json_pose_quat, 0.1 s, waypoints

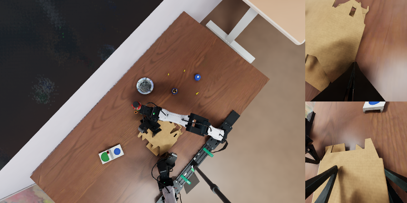R 370 37 52, -21 66 -72, 95 -2 -30, 91. L 178 68 14, 33 -60 -73, -94 -24 -23, 0. Camera 358 -5 1345, 10 -9 -99, -75 -66 -1
{"right": {"position": [0.370, 0.037, 0.052], "rotation": [0.342, -0.699, -0.610, -0.149], "gripper": 0.091}, "left": {"position": [0.178, 0.068, 0.014], "rotation": [0.129, 0.710, -0.601, 0.344], "gripper": 0.000}}

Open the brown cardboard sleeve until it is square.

{"right": {"position": [0.357, 0.038, 0.071], "rotation": [0.343, -0.702, -0.606, -0.150]}, "left": {"position": [0.181, 0.068, 0.014], "rotation": [0.119, 0.710, -0.602, 0.346]}}
